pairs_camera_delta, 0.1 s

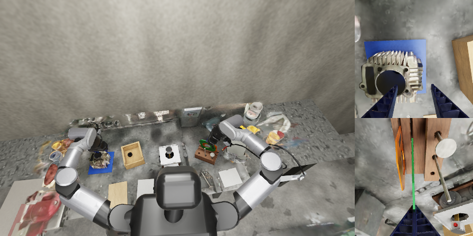R 199 155 1116, -22 46 86, -44 74 -51, 2. L -505 227 1130, -2 47 88, 99 -8 7, 52. Camera 1155, -1 -62 -78

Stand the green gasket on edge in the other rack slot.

R: position x=+7 y=+5 z=+4 rotation rx=+0.0 ry=+0.2 rz=-0.1 grip=-2 | L: position x=+0 y=+0 z=+0 grip=+1
